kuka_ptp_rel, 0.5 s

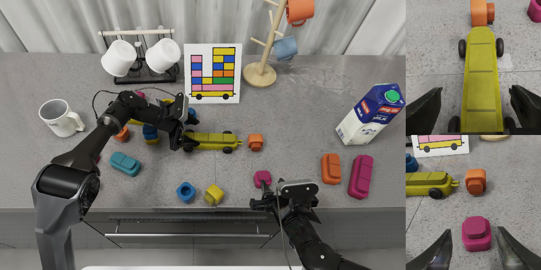R joints 55 55 -22 99 -44 -67, 249 -183 85, 89 12 -44, 8 -99 -11, 47. L joints -16 123 -101 -60 67 101, 426 22 55, 4 -80 -60, -100 -1 -6, 64. Camera -3 5 697, 55 -1 -84, 0 -100 1

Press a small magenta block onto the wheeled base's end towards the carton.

R: PTP_REL {A1 -0.11, A2 0.50, A3 -0.02, A4 -0.03, A5 0.32, A6 -0.48}
R: GRIP(46.6)
L: PTP_REL {A1 0.11, A2 0.04, A3 -0.15, A4 0.00, A5 0.15, A6 -0.09}
L: GRIP(64.1)
